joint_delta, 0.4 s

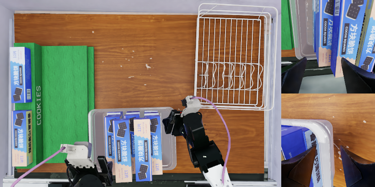R joints 23 94 61 -23 -10 30, 335 -114 100, 45 37 -82, 3 -92 -40, 48. L joints -40 79 95 -78 -10 -45, 218 131 282, 46 -17 -87, 9 -97 23, 66. Camera 452 8 971, -2 0 -100, 2 -100 0

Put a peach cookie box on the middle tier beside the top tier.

R502500500497499502452 L398675698365384438501
